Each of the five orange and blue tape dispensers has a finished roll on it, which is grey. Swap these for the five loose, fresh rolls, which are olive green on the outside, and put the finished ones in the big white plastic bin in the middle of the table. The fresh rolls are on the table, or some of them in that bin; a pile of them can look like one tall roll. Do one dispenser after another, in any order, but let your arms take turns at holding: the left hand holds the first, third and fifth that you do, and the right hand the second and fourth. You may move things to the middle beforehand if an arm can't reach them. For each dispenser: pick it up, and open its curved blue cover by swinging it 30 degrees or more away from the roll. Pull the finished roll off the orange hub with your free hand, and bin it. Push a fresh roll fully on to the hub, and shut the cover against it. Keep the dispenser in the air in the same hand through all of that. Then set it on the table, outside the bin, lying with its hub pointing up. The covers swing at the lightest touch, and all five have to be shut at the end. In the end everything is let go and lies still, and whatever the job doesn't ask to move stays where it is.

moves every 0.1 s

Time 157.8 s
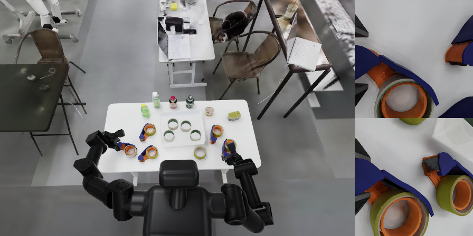C560 R579859372478583552593501537043e593786265 L384858393530595509531500405066e383761315

R501507500 L502512500
R500502500501500500521 L500505500500500500460
R499501499500500500521 L501501501500500500460
R500502498499500500518 L500500501501500501460
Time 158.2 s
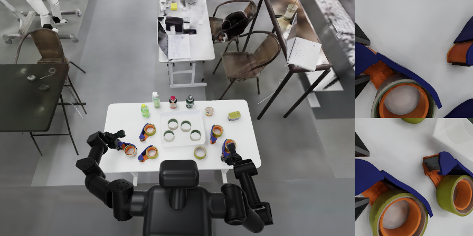C560 R579859373478582552593501537060e593787265 L384860394529595510531500405044e385762316

R501501498499500500506 L500500500500500500460
L500500499500500500460
R500501498 L499500499500500500460
hold
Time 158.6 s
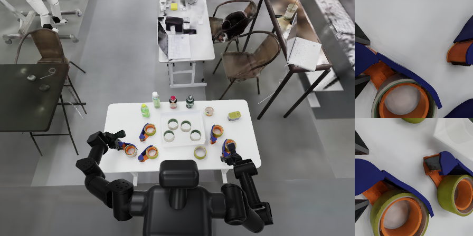C560 R579860372478583552593501537064e593787265 L384860393529595510531500405044e385762316

R501495498 L499494500
R501490497 L499488500
R502481496501500499540 L499478500
R503475495501500500540 L500471501
